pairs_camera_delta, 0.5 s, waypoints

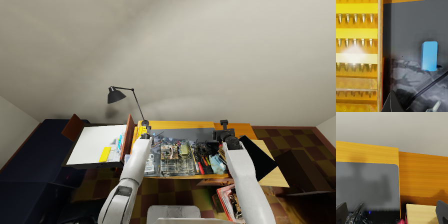R 375 136 843, 13 -19 97, 98 -11 -15, 89. L -166 232 1030, -4 21 98, 100 5 3, 0. Base. Camera 966, 0 -63 -77

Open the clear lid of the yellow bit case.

R: position x=+0 y=+0 z=+0 | L: position x=-13 y=-30 z=-24 rotation rx=+0.9 ry=-0.8 rz=+0.3 | base forward=+0 left=+0 turn_left=+0.0
